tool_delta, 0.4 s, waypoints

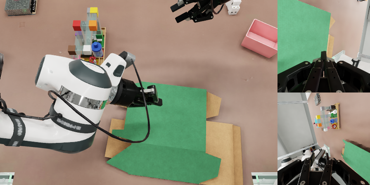R 115 499 461, -87 41 -27, 46 87 -17, 39. L 67 642 245, 78 62 3, 62 -78 2, 0. Camera 834, 1 92 40, 100 -1 0

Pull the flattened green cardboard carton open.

R468528444497496542501 L507504525499500500499
